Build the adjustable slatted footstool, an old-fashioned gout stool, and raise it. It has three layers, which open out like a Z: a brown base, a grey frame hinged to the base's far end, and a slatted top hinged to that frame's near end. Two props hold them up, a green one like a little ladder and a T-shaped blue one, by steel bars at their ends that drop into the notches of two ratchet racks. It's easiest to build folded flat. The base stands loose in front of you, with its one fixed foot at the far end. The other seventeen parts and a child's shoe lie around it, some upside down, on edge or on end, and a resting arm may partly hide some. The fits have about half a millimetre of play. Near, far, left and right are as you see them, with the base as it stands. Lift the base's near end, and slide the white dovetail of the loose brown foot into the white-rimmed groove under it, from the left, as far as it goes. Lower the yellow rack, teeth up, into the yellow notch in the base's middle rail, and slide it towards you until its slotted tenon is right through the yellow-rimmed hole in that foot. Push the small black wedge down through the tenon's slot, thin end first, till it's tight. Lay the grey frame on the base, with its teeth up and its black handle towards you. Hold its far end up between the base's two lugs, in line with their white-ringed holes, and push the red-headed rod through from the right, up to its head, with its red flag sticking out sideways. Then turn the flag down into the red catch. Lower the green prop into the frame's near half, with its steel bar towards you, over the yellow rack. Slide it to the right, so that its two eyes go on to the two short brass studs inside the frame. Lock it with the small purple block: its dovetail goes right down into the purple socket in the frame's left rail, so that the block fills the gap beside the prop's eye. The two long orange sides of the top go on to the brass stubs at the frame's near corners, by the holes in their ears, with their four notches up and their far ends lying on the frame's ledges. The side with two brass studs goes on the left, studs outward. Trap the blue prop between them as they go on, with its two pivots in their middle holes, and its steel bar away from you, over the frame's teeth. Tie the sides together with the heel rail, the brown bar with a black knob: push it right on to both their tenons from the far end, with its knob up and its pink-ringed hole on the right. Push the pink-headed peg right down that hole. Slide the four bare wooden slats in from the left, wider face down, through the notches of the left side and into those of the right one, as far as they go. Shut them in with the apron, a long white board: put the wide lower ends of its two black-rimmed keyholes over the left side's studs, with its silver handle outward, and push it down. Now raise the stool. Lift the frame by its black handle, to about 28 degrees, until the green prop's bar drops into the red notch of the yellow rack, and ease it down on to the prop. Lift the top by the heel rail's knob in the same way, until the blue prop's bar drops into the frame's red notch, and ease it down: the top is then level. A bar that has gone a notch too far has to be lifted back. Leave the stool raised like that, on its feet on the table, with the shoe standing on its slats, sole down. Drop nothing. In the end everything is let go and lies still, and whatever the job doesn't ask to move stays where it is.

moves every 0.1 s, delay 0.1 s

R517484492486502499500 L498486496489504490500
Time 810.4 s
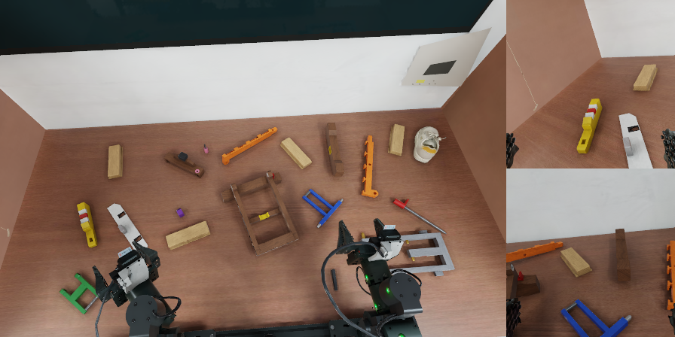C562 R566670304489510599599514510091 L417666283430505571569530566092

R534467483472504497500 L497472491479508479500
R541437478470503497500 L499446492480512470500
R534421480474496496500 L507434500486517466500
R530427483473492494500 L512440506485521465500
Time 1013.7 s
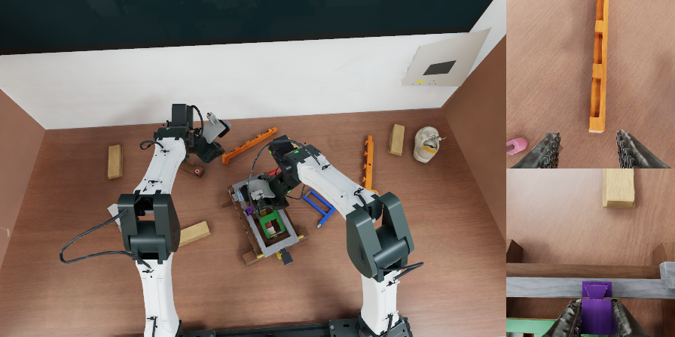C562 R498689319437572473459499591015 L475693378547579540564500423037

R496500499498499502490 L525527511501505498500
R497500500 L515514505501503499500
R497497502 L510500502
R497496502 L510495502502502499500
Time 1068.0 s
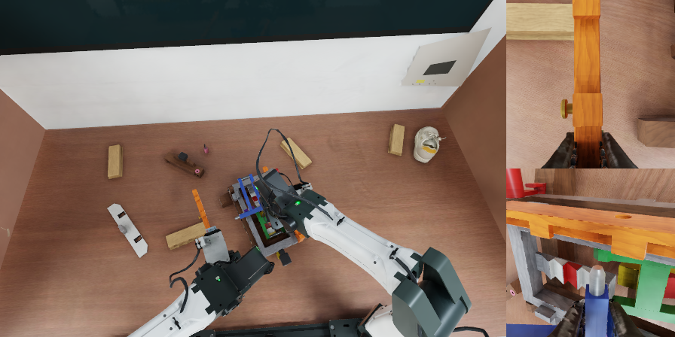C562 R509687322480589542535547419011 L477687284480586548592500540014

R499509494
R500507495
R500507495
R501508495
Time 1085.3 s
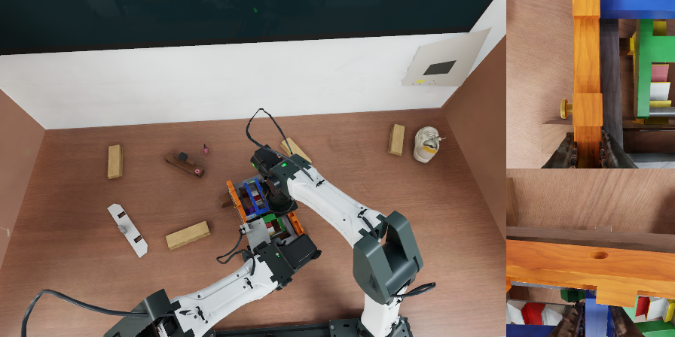C562 R514692323495599509541510409011 L502692294480585549591498540014

R503500500 L507498503
R503500500 L507498503
R503500500 L507498503
R503500500 L507498503
R503500500 L507498503
R503500500 L507498503
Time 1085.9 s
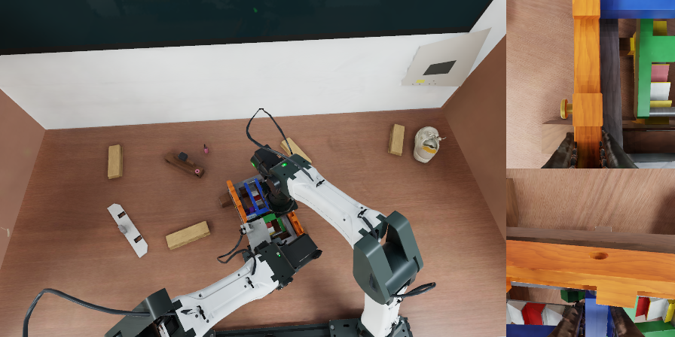C562 R515692323495599509541510409011 L502692294480585549592499540014

R502500500 L507498503
R502500500 L507498502
R502500500 L507498502
R502500500 L507498503
L507498503
L507498502
L507499502
L507498503
L507498502
L507498502
R501500499498500499490 L505499502500500499490
R501500499495500498490 L504499502499500499490
R499500501494500497490 L502500501498500500490
R498502501492500497490 L500501500
R496503500491500498490
R495503500491500498490
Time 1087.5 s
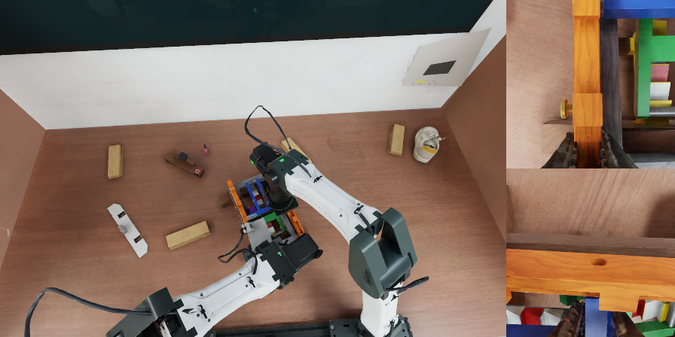C562 R516691323500600504541503409011 L502692294479585548592499540014

R494504500490500499490
R494505500490499499490
R493505500493499501490
R493505500495499502490
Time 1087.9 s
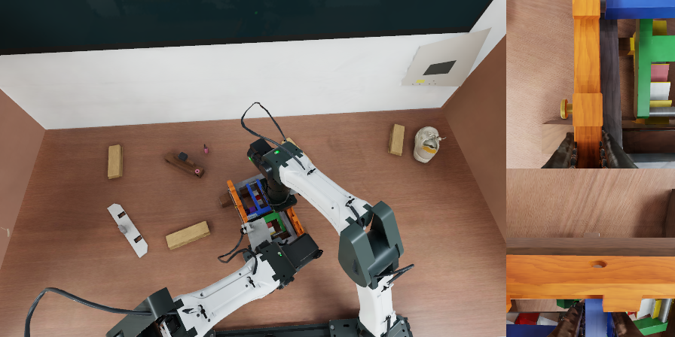C562 R516691323504600497540495409011 L502692294479585548592499540014

R493505499496499502490
R493504499496499502490
R493504499497500502490
R493504499497500502490
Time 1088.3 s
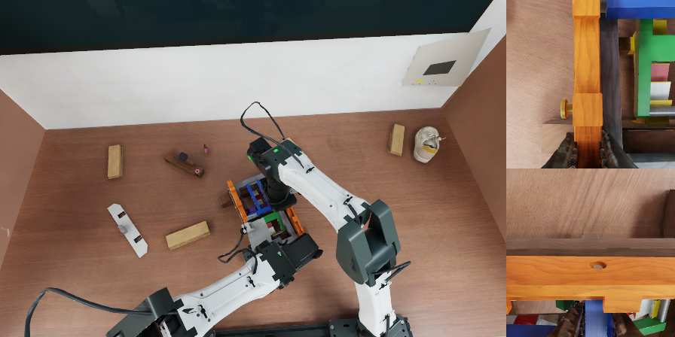C562 R516691323504600495541494409011 L502693294480585548592499540014

R494503499
R494503499
R495502499
R496501499
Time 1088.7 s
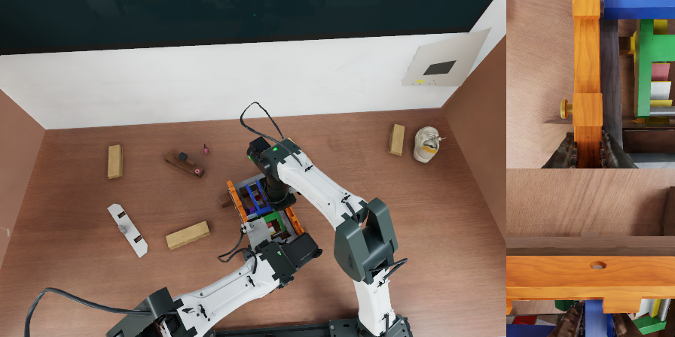C562 R515692323504600493541492409011 L502693294480586548592499540014

R497501499
R497501500
hold
R500500499500500500515
R501500498499500499515
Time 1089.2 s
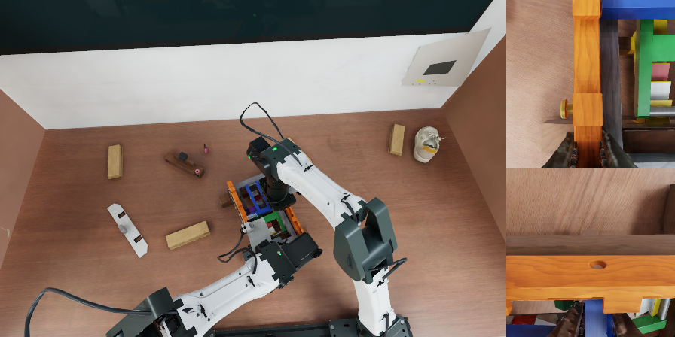C562 R515692323503600493541492409013 L502693294480586548592499540014

R501500498499500499512
hold
R500497500
R500496500
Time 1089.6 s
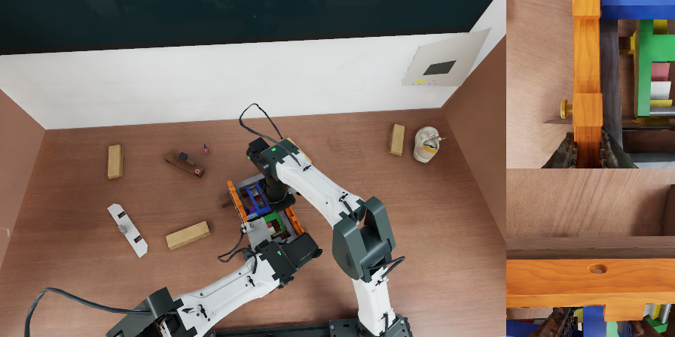C562 R515693323504600492541491409025 L502693294480586548592499540014

R500496500
R500496500
R500497500
R500497500
R500497500
R500497500
R500498500
R500498500
R500498500
R500498500
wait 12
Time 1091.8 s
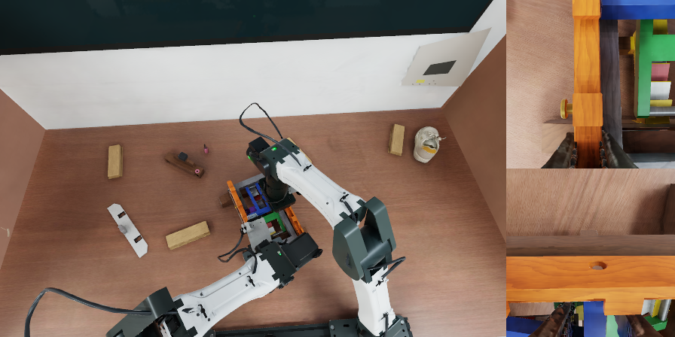C562 R515692323504600492541491409025 L502693294480586548592499540014

R500487501503500502500
R499473502506500504500
R500464504507495508500
R500462506506490510500
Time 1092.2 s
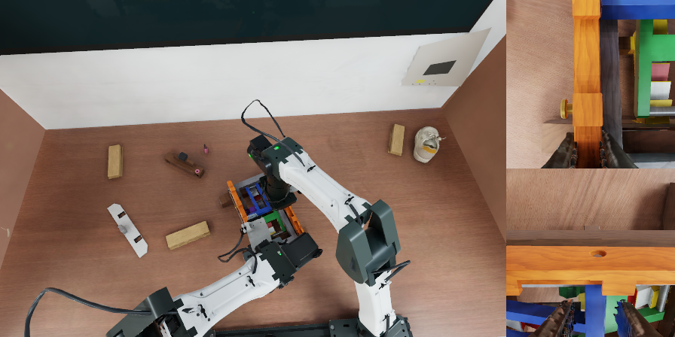C562 R515686323500600497541497409025 L502693294480586548592499540014

R502473511503476516500
R504484514501463520500
R507492516503454523500
R503494516507449526500
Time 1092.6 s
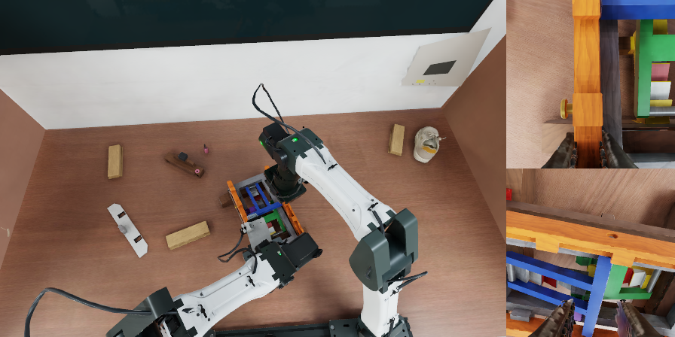C562 R517678327485599498562508422025 L502693294480586548592499540014

R500495512512447527500
R500498508515446526500
R501501507519447526500
R501502508522448526500
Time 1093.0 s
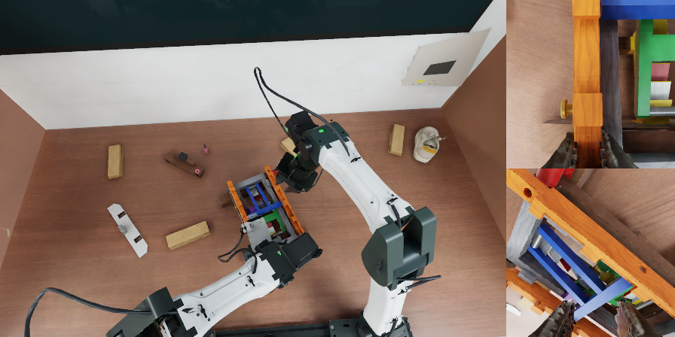C562 R519677333461592499585535462025 L502693294480586548592499540014

R501502508526450525500
R500501508530452525500
R500501507533454525500
R501500507536456525500
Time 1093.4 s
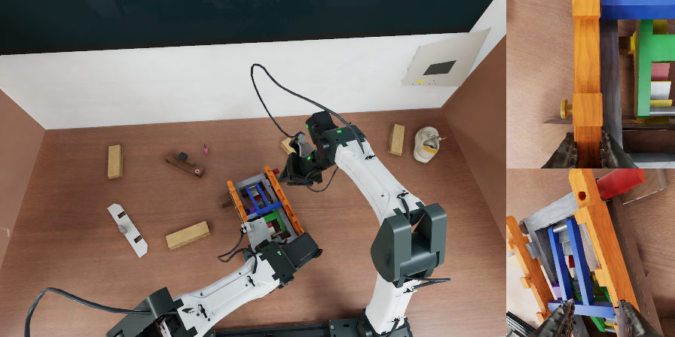C562 R521678337441581501581558512025 L502693294480586548592499540014

R502501507539459524500
R502502507541461523500
R502503506543463522500
R502504506544465521500
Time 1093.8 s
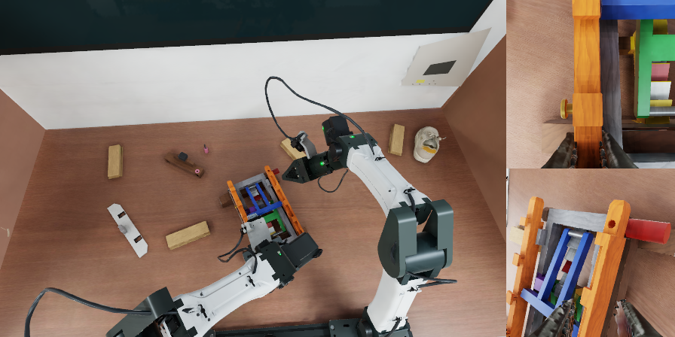C562 R523679342425566506554556563025 L502693294480586548592499540014

R503510505545468520500
R504516505545471519500
R503524503542474517500
R502530501539477516500
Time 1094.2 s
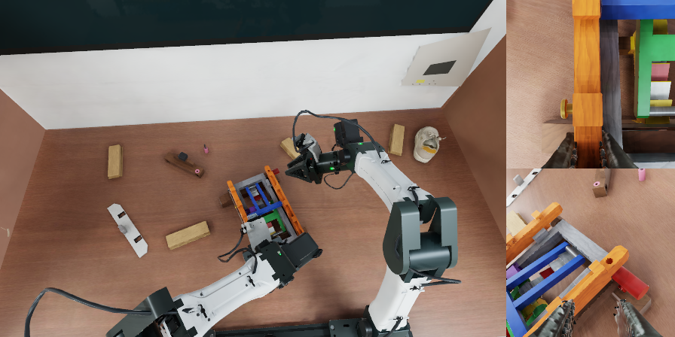C562 R524679347413548512525520595025 L502693294480586548592499540014

R493534493525483513500
R485536485511489510500
R488529484500494507500
R492523485494496505500
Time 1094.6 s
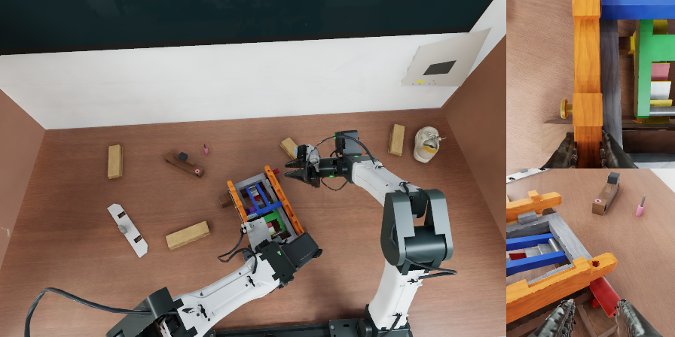C562 R522685347408538514512494599025 L502693294480586548592499540014

R496519489493497504500
R498517491493497504500
R498517491493497504500
R498516491494497504500
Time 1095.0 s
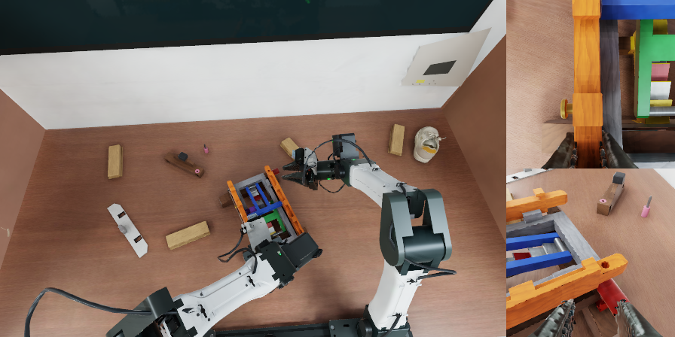C562 R522686346408537512512496599025 L502693294480586548592499540014

R498514492495498504500
R499508495497498503500
R499503498
hold
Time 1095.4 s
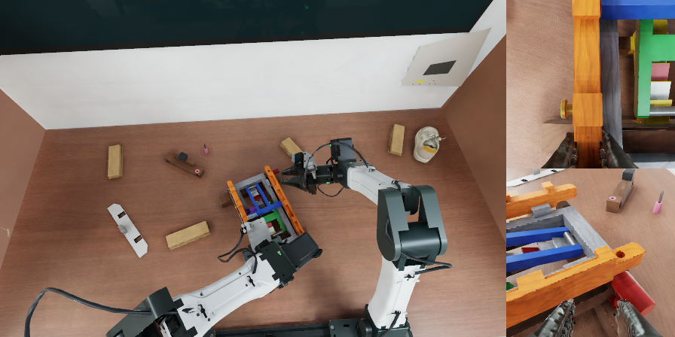C562 R521690344407535509510501600025 L502693294480586548592499540014

R501498501
R501499502
R501499502
R501499502
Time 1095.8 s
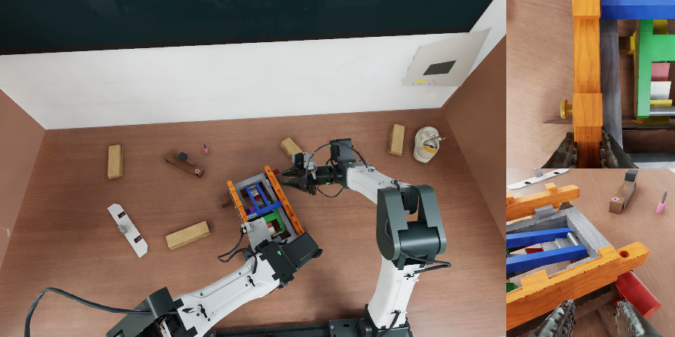C562 R521690344406534508509501600025 L502693294480586548592499540014

R501499502
R501499502
R500499502
R500499502
R500499502
R500499502
R500499502
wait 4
R497502499500501499475
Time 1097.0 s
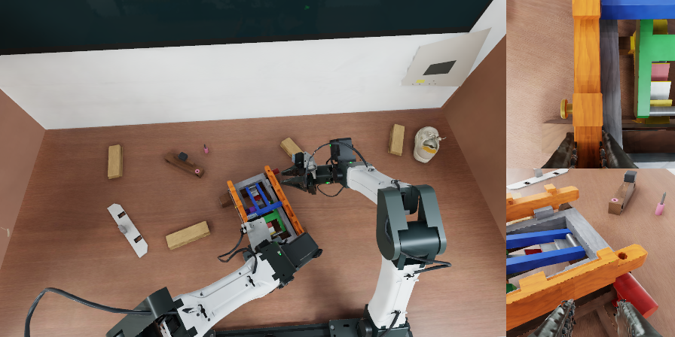C562 R521690344406534508509501600025 L502693294480586548592499540014

R493504498500501499475
R491505495499501499493
R490508490496501499500
R492509489495501498500
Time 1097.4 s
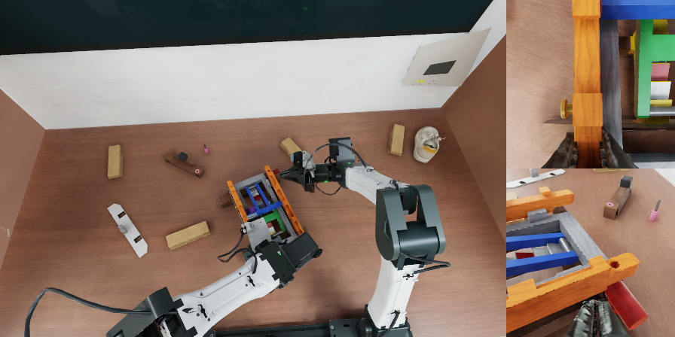C562 R519689345406533510509496600000 L502693294480586548592499540014

R493508490495501498500
R492506491496501499500
R492506490496501499500
R494505490496501499500
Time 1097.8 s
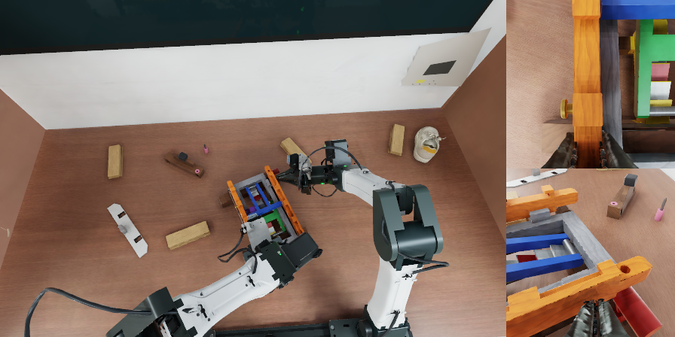C562 R517691344406533509509497600000 L502693294480586548592499540014

R497504492496502499500
R498503493497501499500
R498503493496501499500
R498502493497501499500
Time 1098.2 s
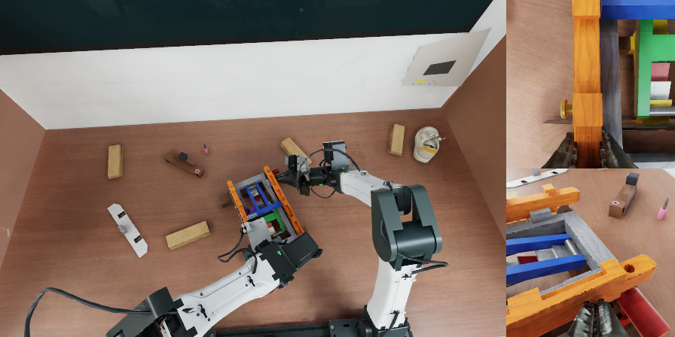C562 R516691344406534509509498600000 L502693294480586548592499540014

R498502493497501499500
R499501494
R499497497
R500494499
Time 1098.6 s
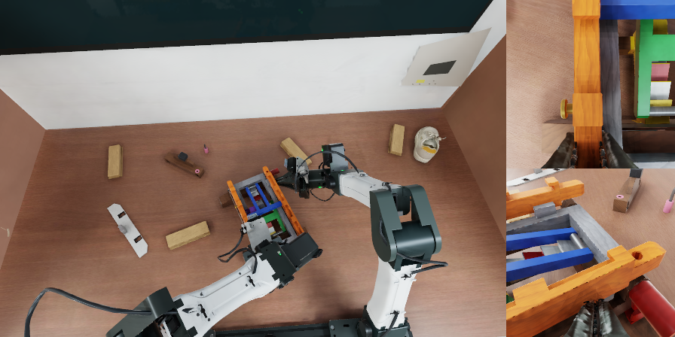C562 R516693342407535509510502599000 L502693294480586548592499540014

R500493500
R499494500
R499496500
hold
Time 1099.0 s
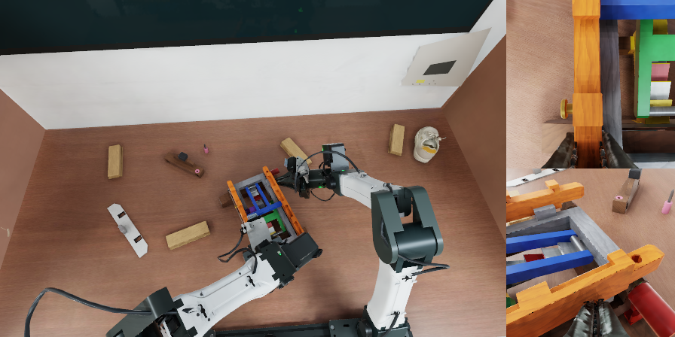C562 R516692342407535509510500599000 L502693294480586548592499540014

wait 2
L499500500500500500526
L498500500500500501526
L497500499500500501519
L492501499500500503500
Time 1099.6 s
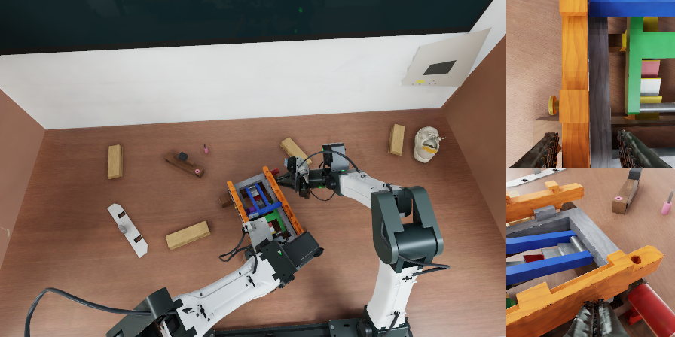C562 R516692342407535510510500599000 L504692295483586547592497540039

L491501499500500504500
L491501499501500504500
L491501499501500504500
L491501499501500504500
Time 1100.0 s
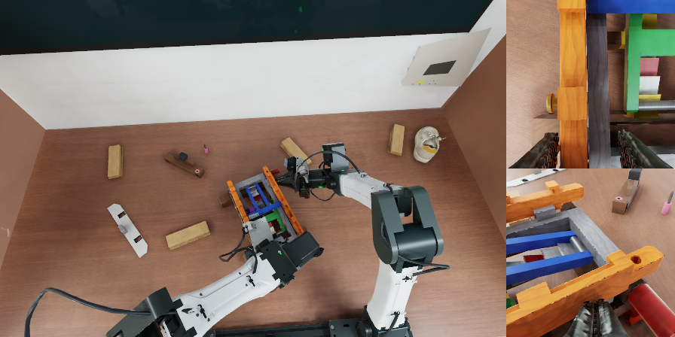C562 R516692342407535510510500599000 L504692294483587547592497540039

L491501500501500504500
L491501500501500504500
L492501499501500504500
L493502498500499503500
L495501499
L497501499
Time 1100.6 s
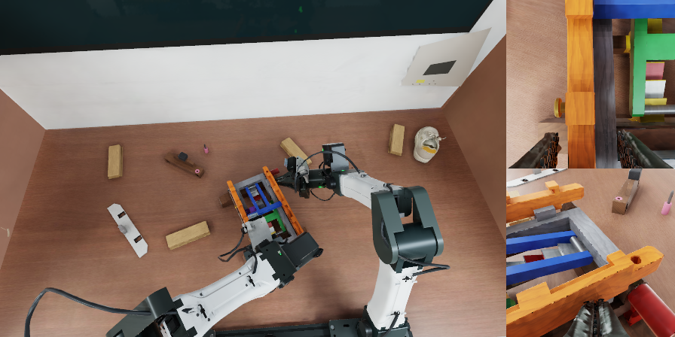C562 R516692342407535510510500599000 L502692294480586547592499540039

hold
hold
hold
L503488493
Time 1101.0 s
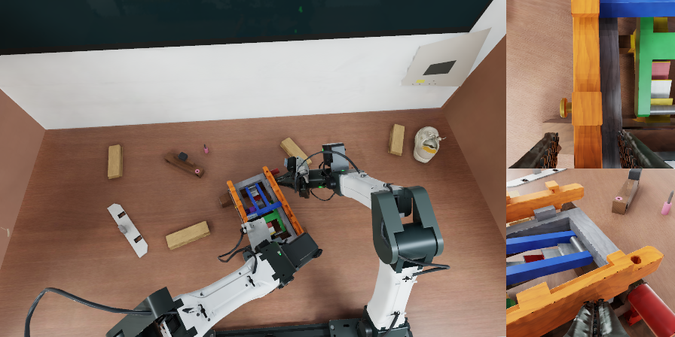C562 R516692342407535510510500599000 L502693294480586547592500540039

L506476487
L510464491502500497500
L516456497505502492500
L497461521505507492500
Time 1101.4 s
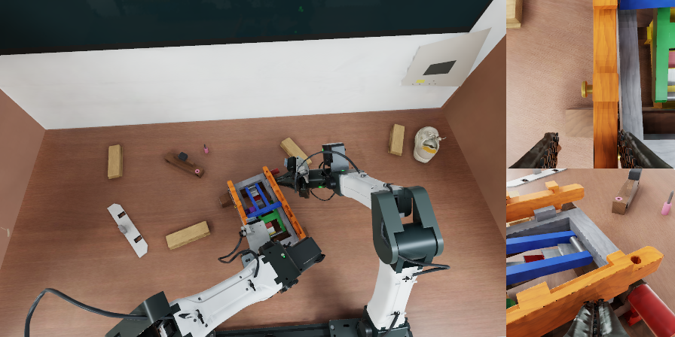C562 R516692342407535510510500599000 L500686290476586545592505539039

L479469541504513494500
L463478555502518498500
L455488553498524504500
L457495551496529506500
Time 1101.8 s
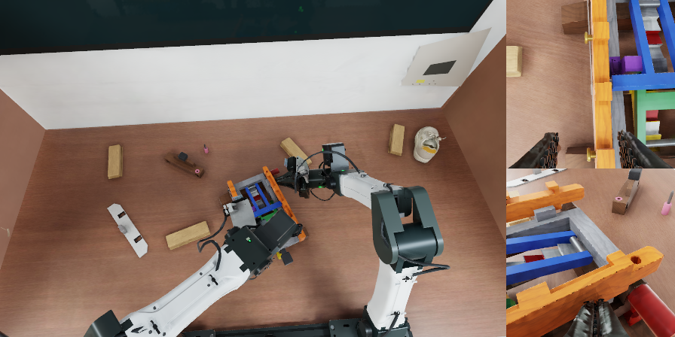C562 R516692342407535510510500599000 L488678307485584552594496534039

L461498550496532505500
L464499550496533504500
L466500551496534503500
L469502555497534502500
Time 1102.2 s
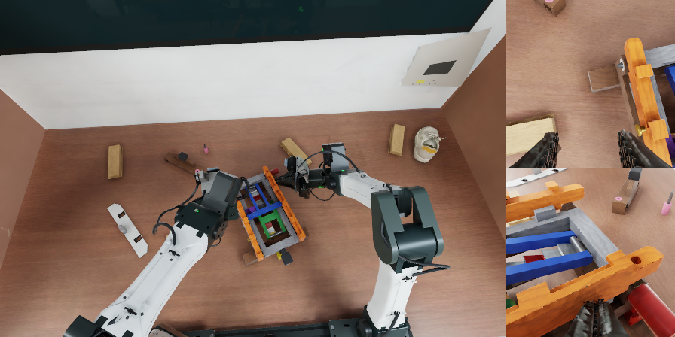C562 R516692342407535510510500599000 L469678324491585551599501515039

L472500561499534500500
L472499563501534499500
L472498564502533498500
L471500564503532498500
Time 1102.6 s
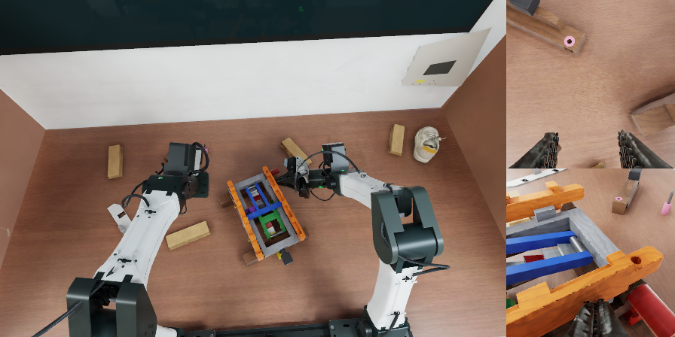C562 R516692342407535510510500599000 L453680342501588548600503492039

L471502564503532498500
L470506563504531497500
L469509564505530497500
L484520551505524497500
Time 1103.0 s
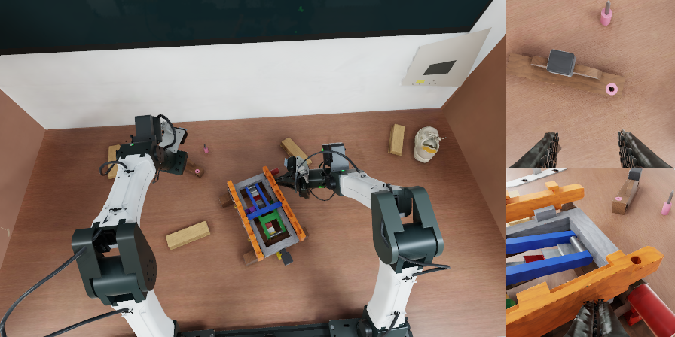C562 R516692342407535510510500599000 L438684361512589544595502469039

L499531539506519497500
L510523522505513497500
L512508515505509496500
L511496512505507496500
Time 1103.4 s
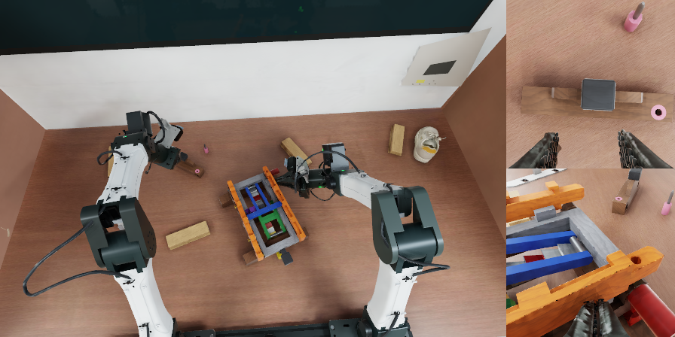C562 R516692342407535510510500599000 L434694368517589543591502459039

L510493511505506496500
L509494511505505496500
L509494510504504496500
L507497508503503497500
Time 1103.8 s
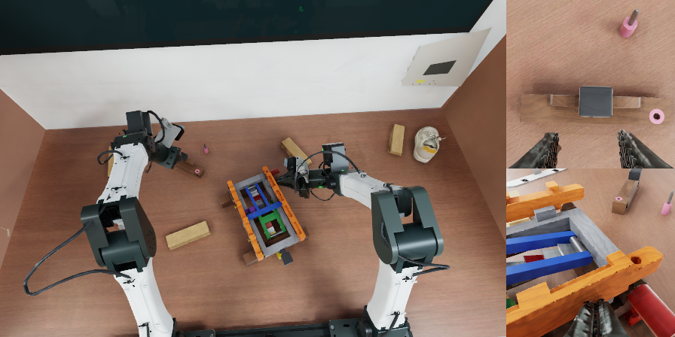C562 R516692342407535510510500599000 L435692369520587545590502457039

L505499505501502498500
L504502502
L503502501
L502501499
